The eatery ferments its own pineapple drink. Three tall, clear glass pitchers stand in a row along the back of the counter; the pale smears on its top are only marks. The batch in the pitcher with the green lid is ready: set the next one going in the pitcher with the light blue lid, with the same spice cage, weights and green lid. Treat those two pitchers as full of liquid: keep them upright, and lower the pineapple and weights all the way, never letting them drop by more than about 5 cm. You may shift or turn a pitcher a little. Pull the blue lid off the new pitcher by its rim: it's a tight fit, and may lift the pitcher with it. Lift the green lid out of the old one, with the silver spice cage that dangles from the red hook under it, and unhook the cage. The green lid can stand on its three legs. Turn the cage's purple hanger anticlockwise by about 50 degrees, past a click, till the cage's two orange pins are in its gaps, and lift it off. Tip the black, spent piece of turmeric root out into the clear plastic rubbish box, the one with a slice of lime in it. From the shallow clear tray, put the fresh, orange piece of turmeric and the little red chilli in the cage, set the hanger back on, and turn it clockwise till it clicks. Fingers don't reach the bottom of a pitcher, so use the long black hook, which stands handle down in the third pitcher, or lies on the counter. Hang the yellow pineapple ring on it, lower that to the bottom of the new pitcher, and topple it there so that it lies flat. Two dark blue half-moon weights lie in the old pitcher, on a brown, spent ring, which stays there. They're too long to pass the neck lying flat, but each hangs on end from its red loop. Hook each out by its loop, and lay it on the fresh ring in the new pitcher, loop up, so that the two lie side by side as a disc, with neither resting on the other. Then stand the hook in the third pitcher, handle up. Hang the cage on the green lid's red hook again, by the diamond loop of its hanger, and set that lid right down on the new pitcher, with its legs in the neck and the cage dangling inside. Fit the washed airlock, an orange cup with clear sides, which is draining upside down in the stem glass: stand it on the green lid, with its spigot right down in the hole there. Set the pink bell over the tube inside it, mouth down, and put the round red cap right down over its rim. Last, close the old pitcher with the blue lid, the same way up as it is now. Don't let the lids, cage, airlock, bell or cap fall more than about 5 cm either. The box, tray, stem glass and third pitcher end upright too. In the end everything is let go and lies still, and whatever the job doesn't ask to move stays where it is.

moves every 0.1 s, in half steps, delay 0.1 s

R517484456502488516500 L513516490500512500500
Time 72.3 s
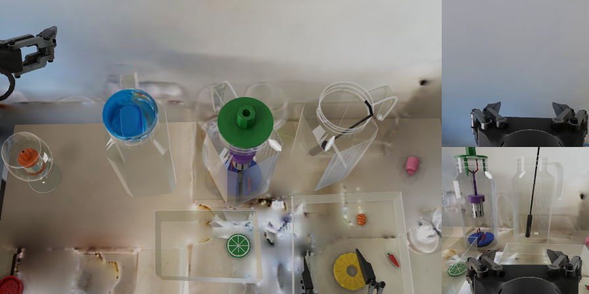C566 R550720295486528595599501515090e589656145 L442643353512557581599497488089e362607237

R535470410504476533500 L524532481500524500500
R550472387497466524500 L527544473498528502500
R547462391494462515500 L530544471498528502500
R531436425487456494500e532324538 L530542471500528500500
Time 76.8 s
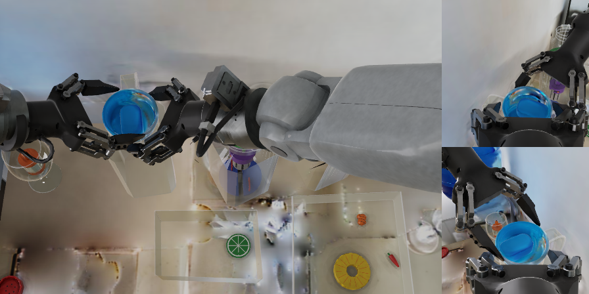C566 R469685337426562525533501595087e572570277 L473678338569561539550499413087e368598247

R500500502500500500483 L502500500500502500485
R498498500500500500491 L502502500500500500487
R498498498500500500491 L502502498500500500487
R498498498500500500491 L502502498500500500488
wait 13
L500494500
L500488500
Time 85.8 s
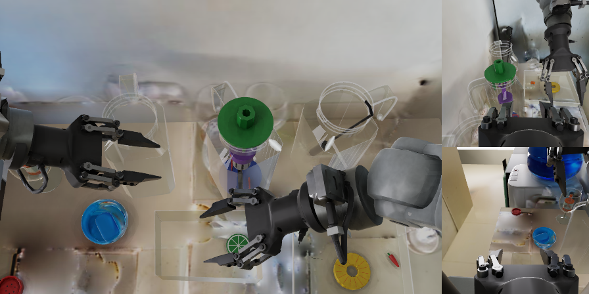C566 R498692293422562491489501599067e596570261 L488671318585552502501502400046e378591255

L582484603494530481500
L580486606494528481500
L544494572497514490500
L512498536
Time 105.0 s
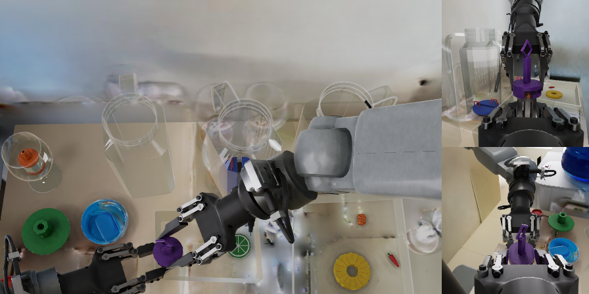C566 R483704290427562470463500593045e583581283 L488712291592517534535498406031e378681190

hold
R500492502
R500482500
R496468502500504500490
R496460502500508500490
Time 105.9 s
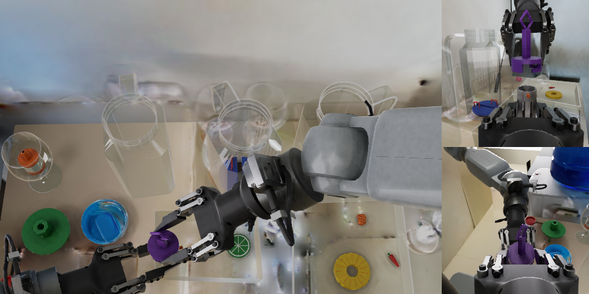C566 R482693290425562477471501596045e587575275 L488712291592517534535498406031e378681190

hold
hold
hold
R542504501 L508502517500498502490
R584508502 L514504534498498504490
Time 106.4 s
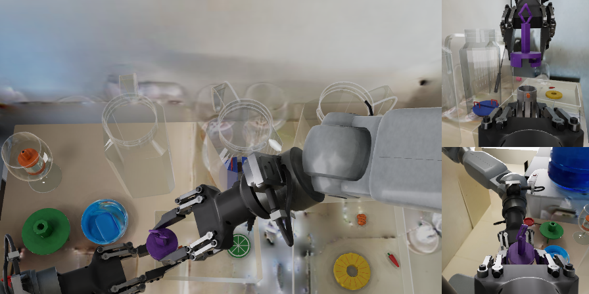C566 R484692290425562477471501596045e588573272 L488712293592518534535498406031e378683192

R603532514502508484490 L519502541536506520490
R600552524504514470490e490466469 L519504541574516535490
R594564523508512465490e466462482 L524500537584520538490
R598574522509510461490 L523502539584520538490
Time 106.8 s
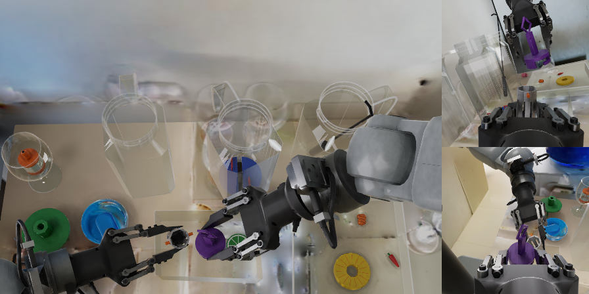C566 R502699293433572482477502597045e591571268 L491714300591523535525537410031e379686198

R596572520510506469490 L523498539584522536490e503514543
R596570520509502477490 L521500539582522538490e505514543
R601570518506502485490 L513502522584522536490
R604566521503502490490 L507496505585524532490
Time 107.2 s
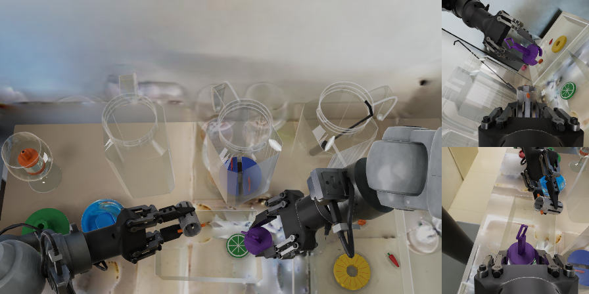C566 R523715297449585490479499598045e588570269 L494714310589526537491590458031e379689206

R601566518501504494490 L505502495582526534490e485484506
R592566519e518542530 L502500496582524534490e474474515
R559568509e509546541 L503502494582526534490
R534574504 L505502495582526534490
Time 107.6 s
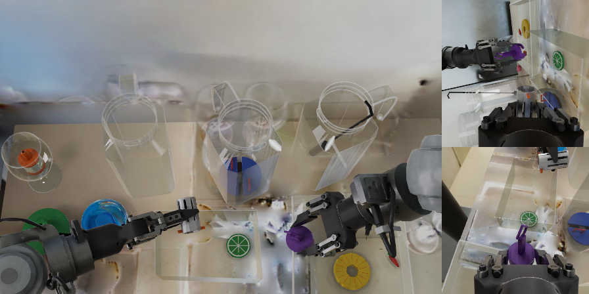C566 R540727301451587492481499598045e592577274 L494715310589527537464590522031e377686208

R513558495 L502502496584526534490e473470525
R506542497 L503500494584526534490e470466529
R506526501 L503502494546516520490
R510520503 L505500495510506503490
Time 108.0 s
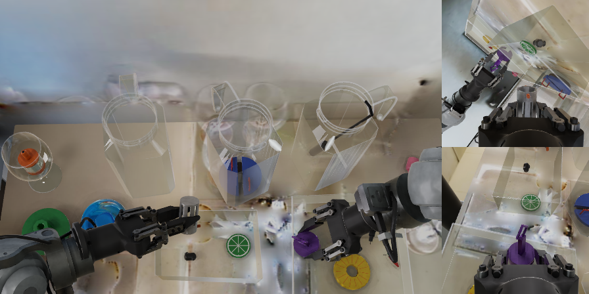C566 R542736301451587491481500598045e592583279 L494714311589527537454556569031e373682211

R506510503498500500515 L502500496
R508508501498500498515 L502500496
R502504500500500500512 L502500496
L502500496
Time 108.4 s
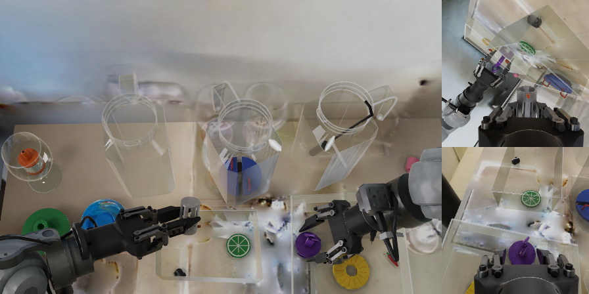C566 R543737301451587490481500598057e593585280 L494714311589527537454556569031e373682212

L502500496
L502500496
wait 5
R510456501 L507498493471494492490
R520414504 L514494488440490483490
R532412516500512496500 L518486486432488480490
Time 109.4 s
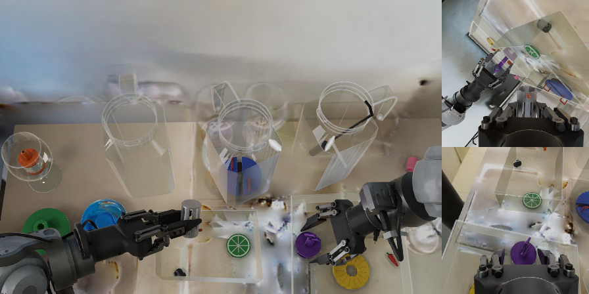C566 R544732300451586489481501598059e593582277 L495715309589529535456569557031e373682212

R540432521499522494500 L515488490434488480490
R546468520495538489492 L515488492434490480490e495496528
R551494526493552487492 L513490495432490480490e485482540
R546504518492554487487 L508498499434490482490
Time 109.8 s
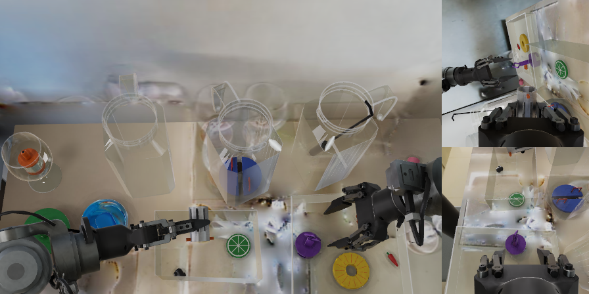C566 R553722306455589499507504600053e593572267 L499712306592530526468595504031e375685214

R542504515492554487491 L508502497432490480490
R533502510492554487488 L508502501432490482490e496494534
R527500509492554487492 L508504503432490482490e496492536
R519500506492554487490 L508508501432490482490
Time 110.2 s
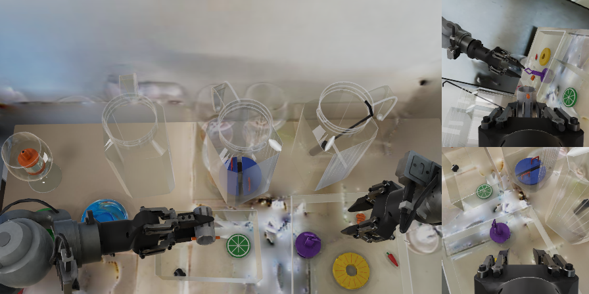C566 R560723309465593509542507590041e592569264 L501712304594527519482590460031e374684220

R516500504492552487493 L508512499431490484490
R512498503491552489493 L510512497431488484490
R513498506491552489500 L511512495431488484490
R515500508492552487500 L513514492429488483490
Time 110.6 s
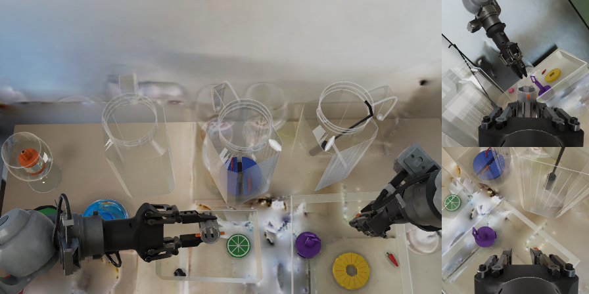C566 R564724311478597515575507565032e589566263 L503714303596523514497559419031e375685224

R517502508492552487500 L515514492431488484490
R519504506492552487500 L515514490431488484490
R523504507490552487500 L516516486429488485490
R513502508495528493500 L509512491461494491490
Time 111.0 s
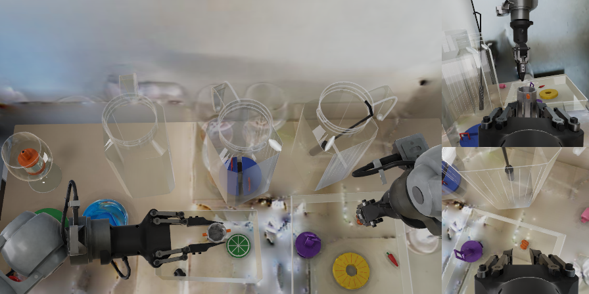C566 R570724312495599513597501525031e584565265 L507716300598517512512503401031e378688224

R501500506 L504504497490500497490
hold
hold
hold
